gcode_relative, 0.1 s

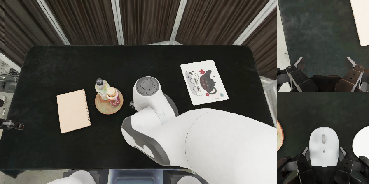R 340 -28 94, 0 0 -100, -29 -96 0, 59. L 237 543 149, 0 0 -100, 1 -100 0, 84. Camera 147 -12 854, 37 2 -93, 5 -100 0

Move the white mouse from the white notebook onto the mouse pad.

T1 G91 G1 X7.3 Y-10.8 Z-0.6 A0.0 B0.0 C0.0 S18.4
T2 G91 G1 X0.0 Y0.0 Z0.0 A0.0 B0.0 C0.0 S84.8
